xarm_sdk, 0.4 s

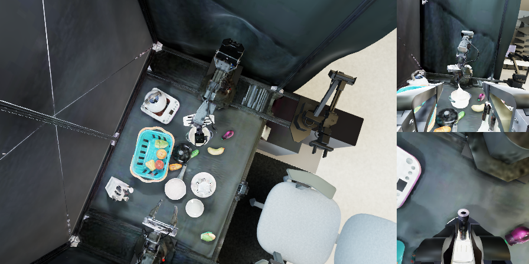R 33 -257 122, 6 -17 -98, -91 -40 1, 11. L 8 178 305, 2 -100 6, -99 -2 11, 61. Camera -52 -38 1478, 5 -11 -99, -93 -36 0
right.set_servo_cartesian([32.8, -256.9, 122.2, 179.4, -10.5, -66.0])
right.set_gripper_position(152)
left.set_servo_cartesian([7.9, 177.8, 305.2, 62.4, -83.1, 28.7])
left.set_gripper_position(850)

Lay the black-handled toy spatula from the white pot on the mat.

right.set_servo_cartesian([33.8, -254.5, 151.6, 179.7, -9.4, -65.8])
right.set_gripper_position(0)
left.set_servo_cartesian([7.9, 177.8, 305.3, 62.1, -83.0, 29.0])
